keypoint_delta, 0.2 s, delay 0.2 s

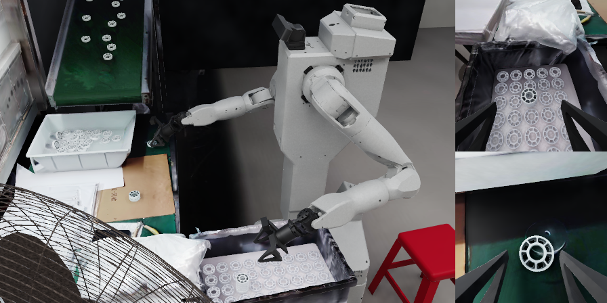R -380 1252 1926, -76 64 9, 11 -1 99, 66. L 110 1169 1094, -79 60 -9, -11 0 99, 85. Camera 1279, 0 56 83, 100 0 0

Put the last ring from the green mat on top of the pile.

R489511501503498530496499469 L500500500499500504500500495
